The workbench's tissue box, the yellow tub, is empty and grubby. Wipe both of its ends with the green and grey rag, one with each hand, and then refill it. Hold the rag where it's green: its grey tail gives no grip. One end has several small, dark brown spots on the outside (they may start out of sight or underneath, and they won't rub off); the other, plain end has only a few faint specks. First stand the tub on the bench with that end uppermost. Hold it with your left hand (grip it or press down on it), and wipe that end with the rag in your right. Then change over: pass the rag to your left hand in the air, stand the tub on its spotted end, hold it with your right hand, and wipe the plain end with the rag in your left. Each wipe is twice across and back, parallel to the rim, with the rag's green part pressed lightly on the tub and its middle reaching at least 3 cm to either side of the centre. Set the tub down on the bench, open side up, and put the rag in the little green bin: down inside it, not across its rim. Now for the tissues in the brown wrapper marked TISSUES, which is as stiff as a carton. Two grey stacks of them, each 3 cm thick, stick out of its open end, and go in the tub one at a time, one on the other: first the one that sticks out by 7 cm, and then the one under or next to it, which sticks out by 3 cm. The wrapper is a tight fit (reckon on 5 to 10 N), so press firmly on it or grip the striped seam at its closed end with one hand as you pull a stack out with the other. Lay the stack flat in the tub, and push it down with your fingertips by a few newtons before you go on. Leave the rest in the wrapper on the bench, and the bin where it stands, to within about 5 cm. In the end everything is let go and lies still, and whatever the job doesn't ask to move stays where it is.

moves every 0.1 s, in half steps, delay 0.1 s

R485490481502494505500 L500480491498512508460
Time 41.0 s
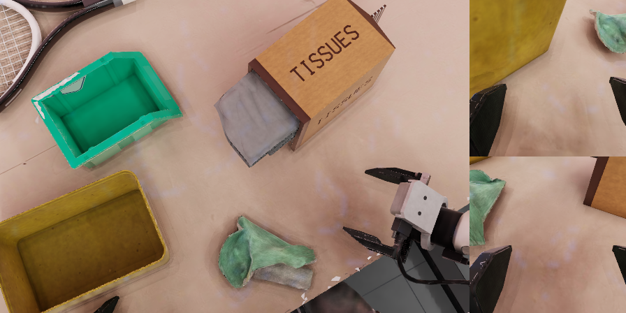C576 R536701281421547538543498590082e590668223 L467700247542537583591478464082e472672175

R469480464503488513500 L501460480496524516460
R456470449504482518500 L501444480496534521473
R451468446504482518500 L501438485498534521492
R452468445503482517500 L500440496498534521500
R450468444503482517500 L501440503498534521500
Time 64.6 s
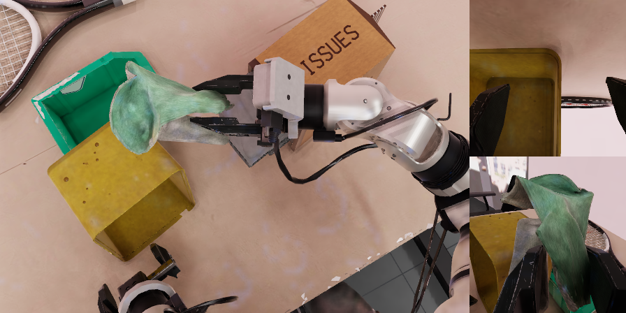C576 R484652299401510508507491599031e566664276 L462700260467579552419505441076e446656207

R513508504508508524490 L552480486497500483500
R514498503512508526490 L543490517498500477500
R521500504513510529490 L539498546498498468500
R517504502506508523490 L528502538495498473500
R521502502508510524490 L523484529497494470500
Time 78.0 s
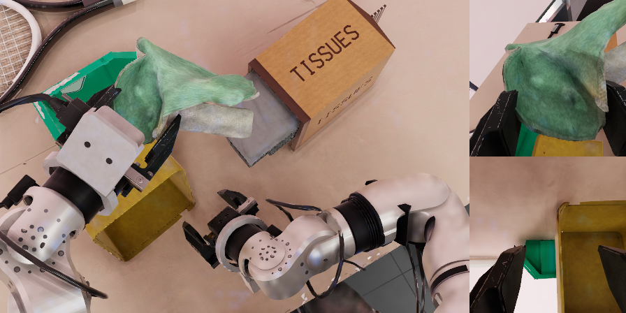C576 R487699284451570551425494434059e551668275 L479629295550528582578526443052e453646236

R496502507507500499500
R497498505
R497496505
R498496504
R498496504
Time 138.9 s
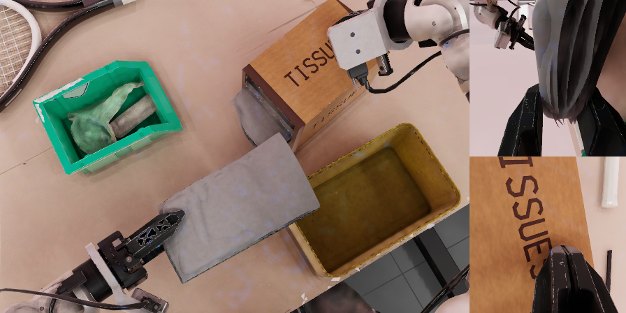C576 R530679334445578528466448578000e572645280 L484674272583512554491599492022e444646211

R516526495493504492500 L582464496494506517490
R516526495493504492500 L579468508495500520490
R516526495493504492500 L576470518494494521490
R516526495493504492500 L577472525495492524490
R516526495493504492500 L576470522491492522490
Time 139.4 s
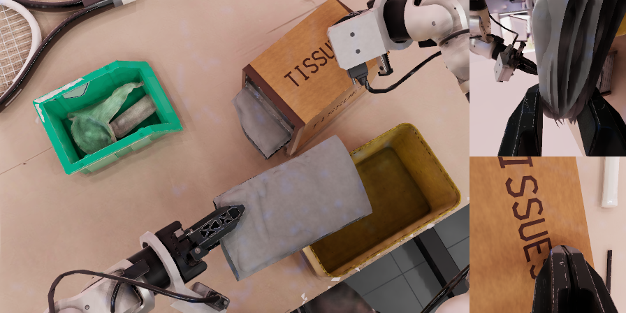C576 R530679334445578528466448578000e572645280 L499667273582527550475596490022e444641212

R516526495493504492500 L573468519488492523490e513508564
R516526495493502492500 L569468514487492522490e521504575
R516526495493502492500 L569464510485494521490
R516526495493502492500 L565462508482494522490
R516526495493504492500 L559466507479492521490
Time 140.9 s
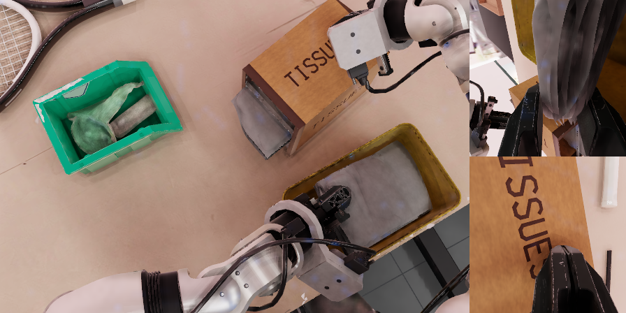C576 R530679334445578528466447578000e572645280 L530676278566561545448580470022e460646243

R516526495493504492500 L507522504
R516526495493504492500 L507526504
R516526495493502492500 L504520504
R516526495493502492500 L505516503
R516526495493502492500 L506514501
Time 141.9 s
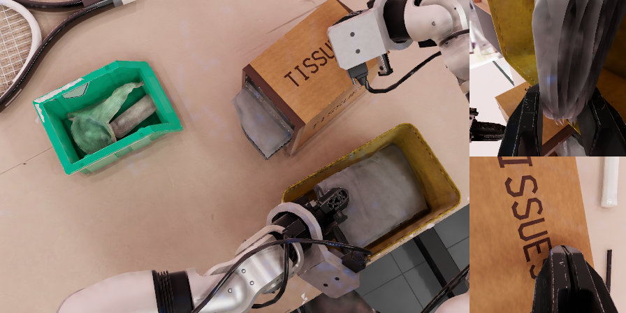C576 R530679334445578529466448578000e572645280 L531684280566560546448580471022e461651244

R516526495493502492500 L504500497
R516526495493502492500 L504500497
R514526494493502492500 L504500497
R514526494493504492500
R514526494493504492500
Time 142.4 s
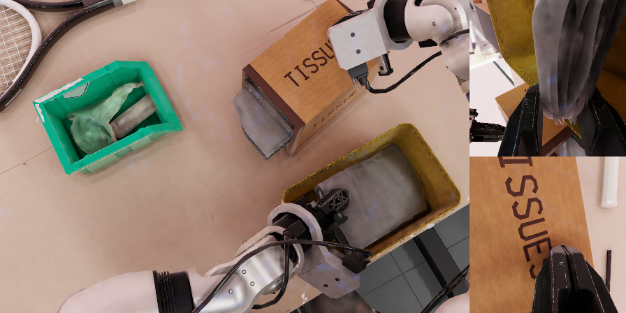C576 R530679334444578529466447578000e572645280 L531684279566560546448580471022e461651244

R516526495491504491500
R516526495492502494500
R516526495493502492500
R514526494493502492500
R514526494493504492500
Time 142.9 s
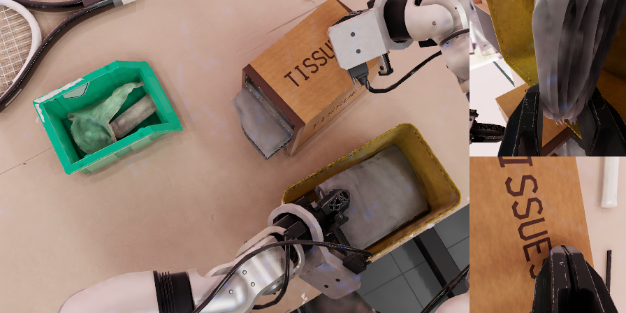C576 R530679334444578528466447578000e572645280 L531684279566560546448580471022e461651244

R514526494493504492500
R516526495493504492500 L500496500496500503523
R516526495493502492500 L498490499495500506524
R516526495493502492500 L496498498487498516518
R514526494493502492500 L495506497484496523500
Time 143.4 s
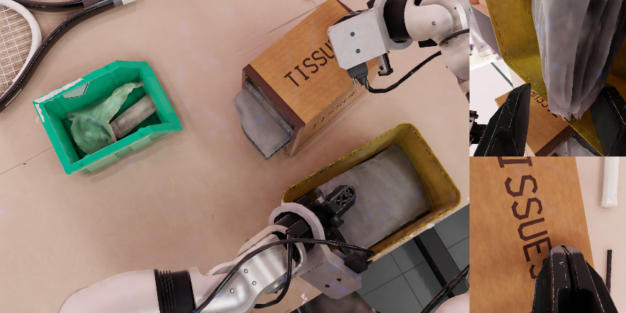C576 R530679334445578529466448578000e572645280 L531684279564562544445578470043e462650244

R514526494493504492500 L493514501480496530500
R514526494493504492500 L487518503479494532500
R516526495493504492500 L487518503478494531500
R516526495493502492500 L485518504478492531500
R516526495493502492500 L487516504480492530500
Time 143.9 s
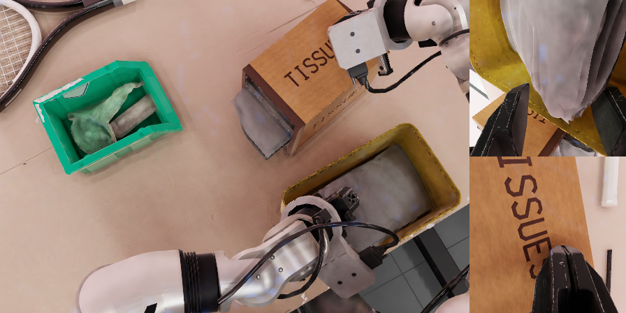C576 R530679334445578529466448578000e572645280 L531686278548581534430559460044e468645249

R514526494493502492500 L487516503480494530500
R514526494493502492500 L479480494486494520500
R514526494493502492500 L467446486493494510500
R514526494493502492500 L476450486
R514526494493502492500 L494474490
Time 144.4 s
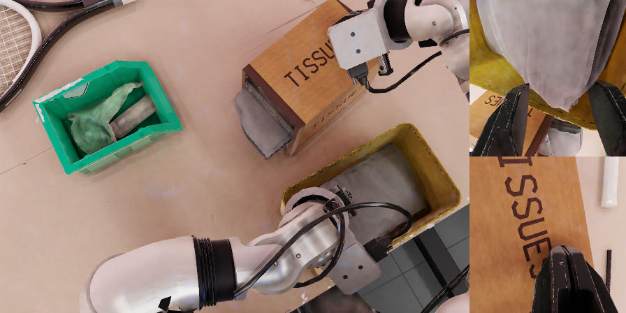C576 R530679334445578529466447578000e572645280 L527684277533590527423543453044e471639252

R514526494493502492500 L501494498
R514526494493502492500 L498496504
R514526494493504492500 L496498504
R514526494493502492500 L496498504
R514526494493502492500 L498498504
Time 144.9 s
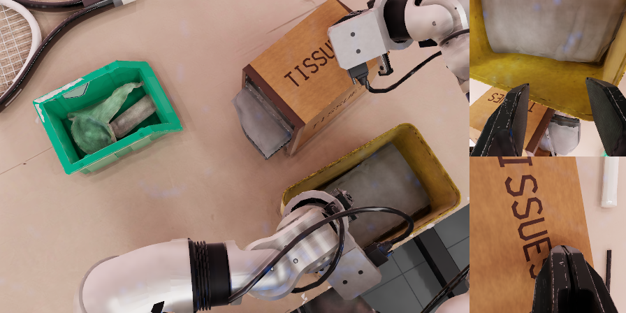C576 R530679334445578529466447578000e572645280 L527681275534590527423543453044e470638251

R516526495493504492500
R514526494493502492500
R514526494493502492500
R516526495493504492500
R514526494493502492500
R514526494493502492500
R516526495493504492500 L520520510492494489460
R514526494493502492500 L540542518487490478460
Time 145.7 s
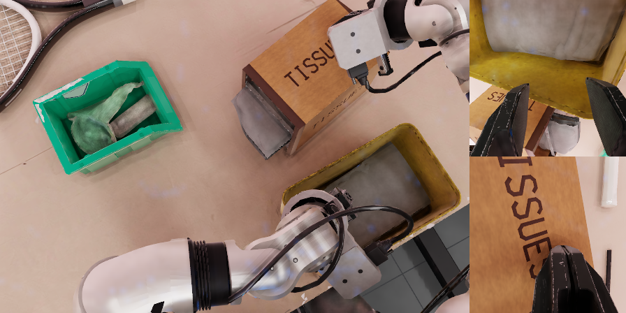C576 R530679334445578529466447578000e572645280 L527681276534590527424543452037e471638251

R514526494493502492500 L536540518487488480471
R514526494491502491500 L532534516487486478492
R514526494493502492500 L535528515484484474500
R514526494493502492500 L542520514478482467500
R514526494493502492500 L540502518479482465500
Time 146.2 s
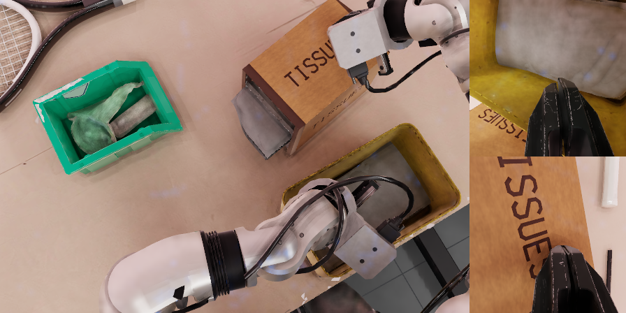C576 R530679334445578528466448578000e572645280 L534689279546586521436549441000e474646252

R516526495493504492500 L538508517479482465500
R514526494493502492500 L539518515481482466500
R514526494493502492500 L525536508488490479500
R516526495493504492500 L512540504496496489500
R514526494493502492500 L505540498
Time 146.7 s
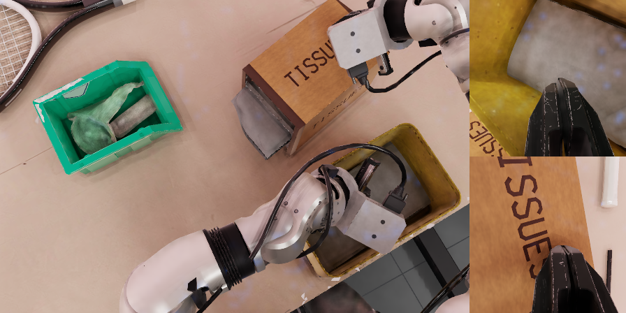C576 R530679334445578528466448578000e572645280 L542694283563576518458552425000e478655251

R514526494493502492500 L504528496
R516526495493504492500 L503524495
R514526494493502492500 L503522495
R514526494493502492500 L504524493
R516526495493502492500 L505520494
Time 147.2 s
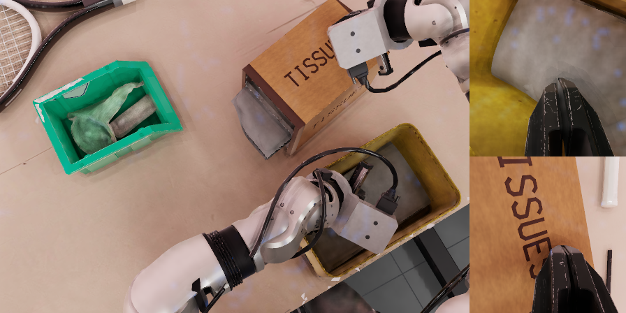C576 R530679334445578528466448578000e572645280 L542699284563575519459552425000e478658250

R514526494493502492500 L504520493
R514526494493504492500 L504520493
R514526494493504492500 L504520491
R516526495493504492500 L504516491
R516526495493502492500 L503514490
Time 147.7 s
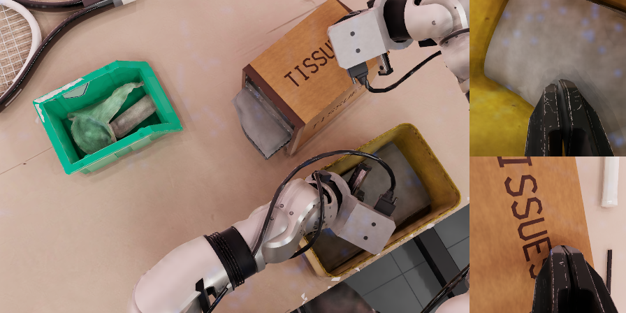C576 R530679334445578528466448578000e572645280 L542702284564575519459554426000e479660249

R516526495493502492500 L501512489
R514526494493502492500 L500510491
R514526494493502492500 L500510491
R514526494493504492500 L501510489
R514526494493504492500 L500510491
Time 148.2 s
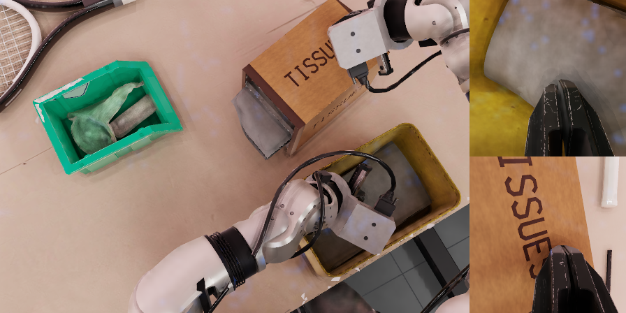C576 R530679334445578528466448578000e572645280 L542702284564574519459554426000e479660249

R514526494493504492500 L500508491
R516526495493502492500 L500506491
R516526495493502492500 L500506491
R514526494493502492500 L500506491
R514526494493502492500 L500506491
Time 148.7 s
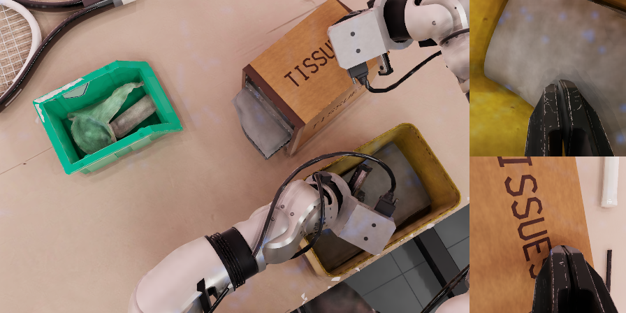C576 R530679334445578528466448578000e572645280 L542703284564574520459554426000e479660249

R514526494493502492500 L500506491
R514526494493502492500 L499506493
R514526494493502492500 L499506493
R514526494493502492500 L499506493
R514526494493502492500 L499506493
R514526494493502492500 L499506493
R514526494493502492500 L499460493495502502540
R514526494493502492500 L499414493495502502540
R514526494493504492500 L502380492496500500529
R514526494493504492500 L509360500501498494509
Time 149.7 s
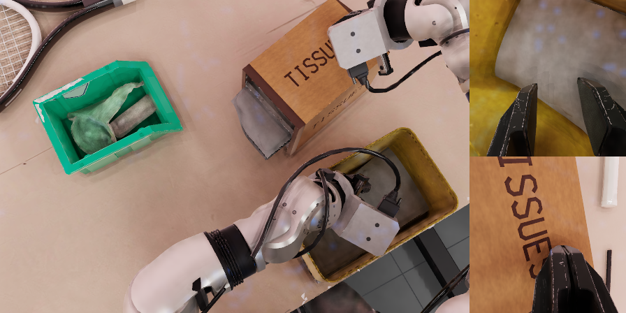C576 R530679334445578528466448578000e572645280 L541698283561577516456551426031e478657250

R514526494493502492500 L489378513513498488500
R516526495493502492500 L467396526524496483500
R514526494493502492500 L451428536535494479500
R514526494493502492500 L448446541542494478500
R514526494493502492500 L444464541546496478500
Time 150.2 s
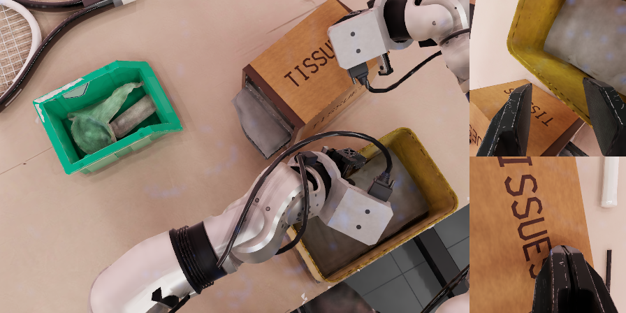C576 R530679334445578529466447578000e572645280 L534677287565570528464562430039e469649249

R514526494493502492500 L438472539548496479500
R514526494493502492500 L463474524536500487500
R514526494493502492500 L464482518533500487500
R514526494493502492500 L451488518537498485500e469528455
R514526494493504492500 L449492517533496487500e471528454
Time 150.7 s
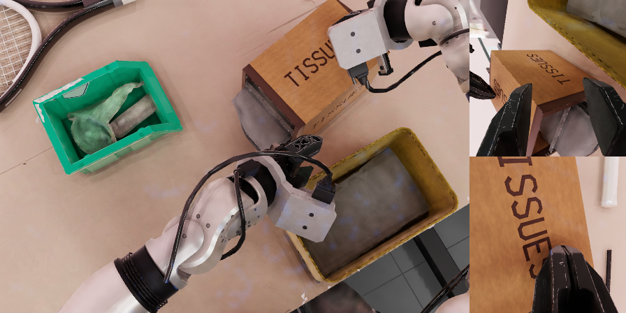C576 R530679334445578529466447578000e572645280 L521677292570554546475580445039e459654240

R514526494493504492500 L450494515536498487500
R514526494493502492500 L442500518538496487500
R516526495493502492500 L442506513533494487500
R515526492493502492500 L446508518538494487500
R514526494493502492500 L451510522541494485500
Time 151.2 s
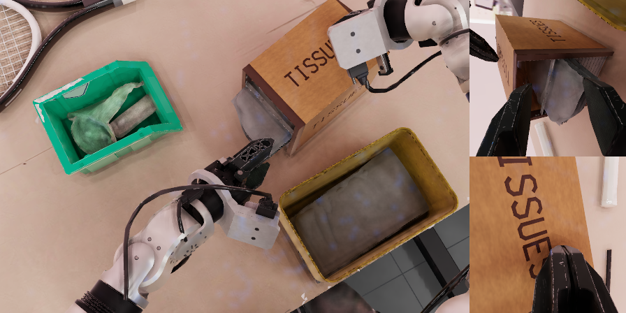C576 R530679334445578529466447578000e572645280 L508682295571537560484591462039e454660230

R514526494493502492500 L461508521532494489500
R514526494490504493500 L469506522530494490500
R514526494493502492500 L476506521528494489500
R515526492493502492500 L475510523528494489500
R514526494493502492500 L483502516521496493500
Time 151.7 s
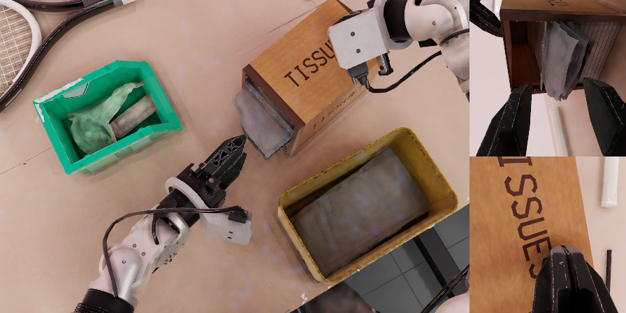C576 R530679334445578529466447578000e572645280 L501688299570517570493598482039e455665227

R514526494493502492500 L484500514519496494500
R516526495493504492500 L487498513517496493500
R514526494493502492500 L490500515517498493500
R514524494493502492500 L488500514514498494500
R515526492493504492500 L489498513514498494500
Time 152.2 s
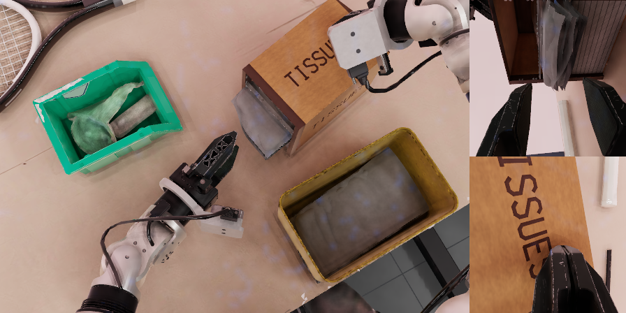C576 R530679334445578529466447578000e572645280 L498691301568507573498600493039e458667229

R515526492493502492500 L488496514514496494500
R516526495493504492500 L493492514514498494500
R514526494490502493500 L495490511511498496500
R514526494490502493500 L496486507507500499500
R515526492490502493500 L497484505507500499500
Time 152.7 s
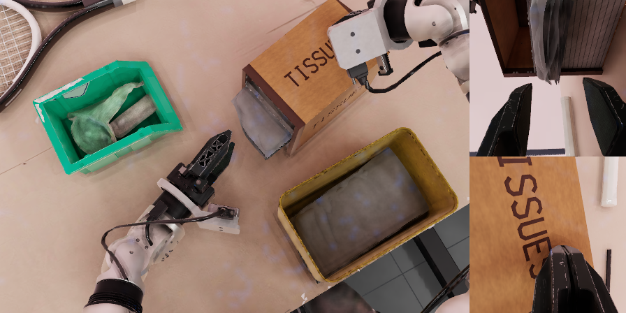C576 R530679334445578529466447578000e572645280 L497693303567501574501600499039e461669231

R514526494493502492500 L498484504
R514526494493502492500 L497482505
R514526494493502492500 L497484505
R514526494493502492500 L498486504
R515526492493502492500 L498490504
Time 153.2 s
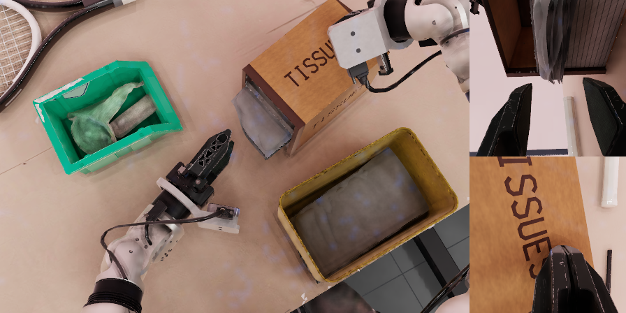C576 R530679334445578528466448578000e572645280 L497692303567499574500600500039e461669231

R514526494493502492500 L499494502
R515526492493502492500 L499494502
R514526494493504492500
R514524494493502492500
R516526495493504492500
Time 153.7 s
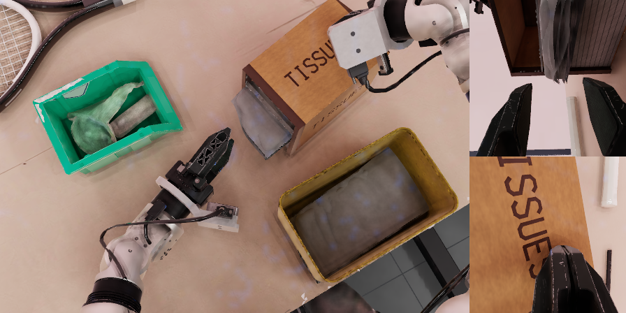C576 R530679334445578528466448578000e572645280 L497691303567498574501600502039e461668231

R515526492493502492500
R514526494493502492500
R514526494493502492500 L514500516500500500521
R514526494493502492500 L524500528500500500521
R515526492493502492500 L524504532497500501511
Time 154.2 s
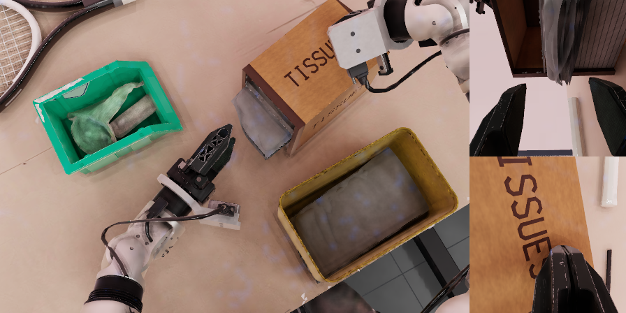C576 R530679334445578529466448578000e572645280 L497691304567498574501600502049e461668232

R515526492493502492500 L513510520
R514526494493502492500 L511510514
R514526494493502492500 L513508513
R517526493493504492500 L515506514
R514526494493502492500 L509506513
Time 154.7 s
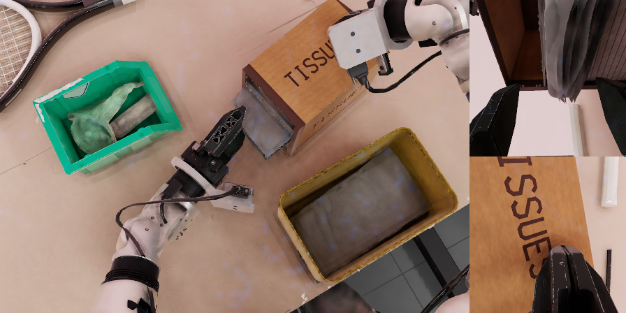C576 R530679334445578529466447578000e572645280 L502691310567498574501600502060e467668238

R516526495493502492500 L511506510
R515526492490502493500 L511506510
R515526492491502491500 L513506511
R514526494491504491500 L512504508
R514526494493504492500 L505506503
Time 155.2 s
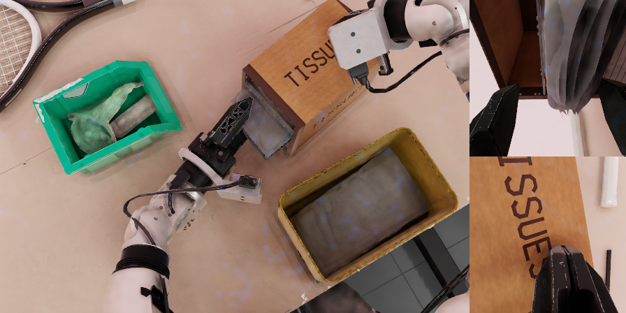C576 R530679334445578529466447578000e572645280 L504691313567498574502600502060e470667241

R514526494493502492500 L503506499
R514526494493502492500 L504504497
R515526492493502492500 L505504498
R515526492493502492500 L505504498
R514526494493502492500 L503504499
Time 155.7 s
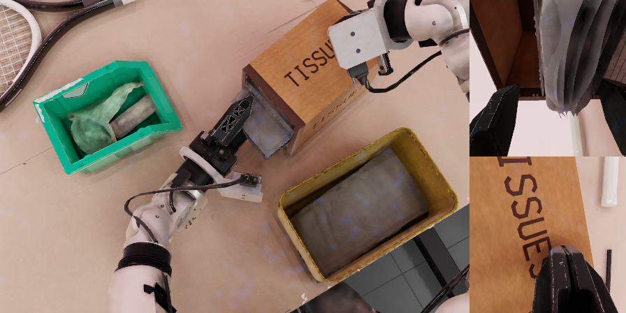C576 R530679334445578529466447578000e572645280 L505691313567498575502600501060e471667242

R514526494490502493500
R514526494490502493500
R514526494493502492500
R515526492493504492500
R515526492493502492500
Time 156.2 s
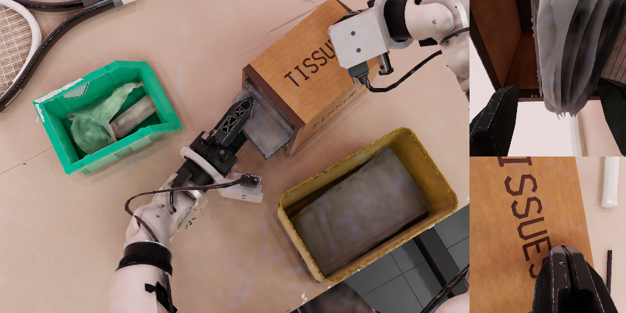C576 R530679334444578528466448578000e572645280 L505691313567498574501600501060e472667242

R514526494493504492500
R514526494493502492500
R515526492493502492500
R517526493493502492500 L500500500500500500460
R514524494493502492500 L500500500500500500460
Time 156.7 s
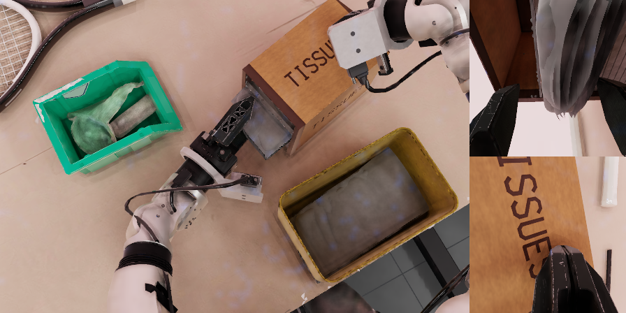C576 R530679334445578529466448578000e572645280 L505691313567499574501600501060e472667242

R514526494493502492500 L500500500500500500460
R515526492493502492500 L500498500500500500473
R515526492493502492500 L500498500500500500477
R514526494493502492500 L501498498500500500479
R514526494493502492500 L500500500501500498480
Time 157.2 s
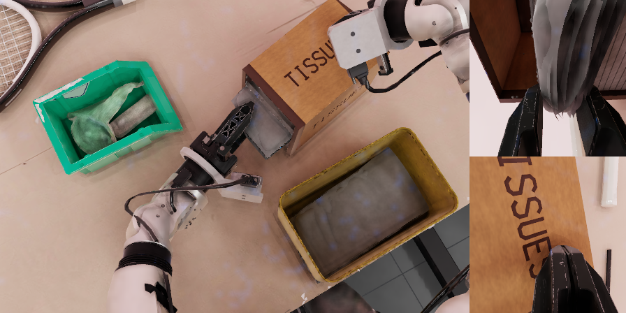C576 R530679334445578529466447578000e572645280 L505691313567499574501600501022e472667242

R515526492490502493500 L500500500501500498480
R515526492493502492500
R514526494493502492500
R514526494493502492500
R517526493491504491500
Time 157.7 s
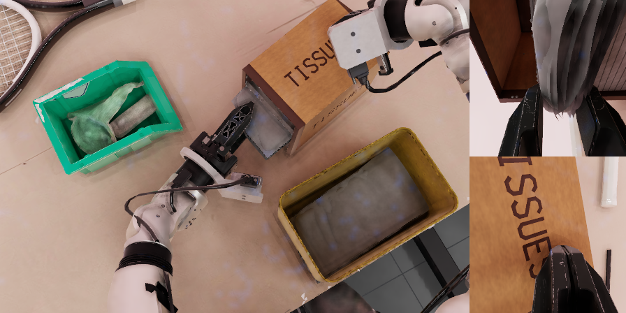C576 R530679334445578529466447578000e572645280 L505691313567498574501600501021e472667242

R515526492491502491500
R515526492493502492500
R514526494493504492500
R514526494493502492500
R515526492490504493500
R515526492492502494500
R514526494493502492500
R514526494493502492500
R514526494491502491500
R515526492491502491500 L494500495
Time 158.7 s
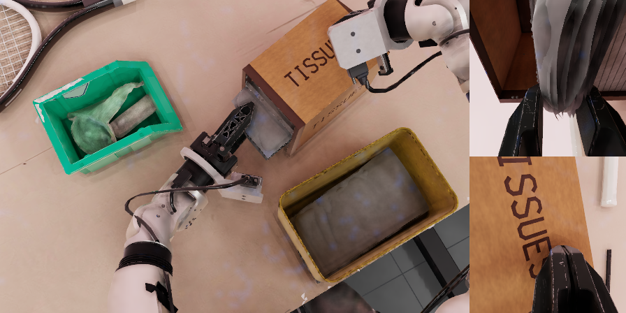C576 R530679334445578529466447578000e572645280 L505691313567498574501600501021e472667242

R515526492493502492500 L488500492
R515526492493502492500 L484500487
R514526494493502492500 L485500486
R514526494493502492500 L468500475
R515526492493502492500 L458500463
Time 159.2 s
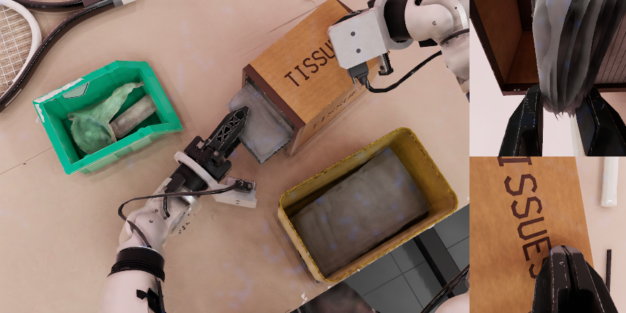C576 R530679334445578529466447578000e572645280 L502691311567498574500600502021e468667239

R515526492493502492500 L453498456
R514526494493504492500 L444498456
R516526495491504491500 L442498455
R518526496493504492500 L444498454
R518526496493504492500 L439500456
